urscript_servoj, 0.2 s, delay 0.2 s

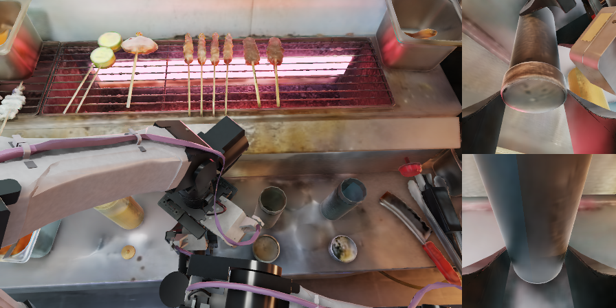R joints 79 167 71 86 79 10, 243 85 27, 100 0 -4, 0 -100 0, 57. L joints -45 109 64 -44 0 84, 251 86 147, 1 -1 -100, -77 64 -1, 61. Camera 59 9 708, 46 -2 -89, -2 -100 1
servoj([1.3710, 2.9168, 1.2368, 1.5001, 1.3750, 0.1774]) # right
rq_move(88) # right
servoj([-0.7888, 1.9031, 1.1219, -0.7749, 0.0014, 1.4707]) # left
rq_move(75) # left

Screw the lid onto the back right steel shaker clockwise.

servoj([1.3748, 2.9171, 1.2312, 1.5054, 1.3780, 0.1762]) # right
rq_move(40) # right
servoj([-0.7923, 1.9045, 1.1409, -0.7886, 0.0012, 1.4569]) # left
rq_move(20) # left
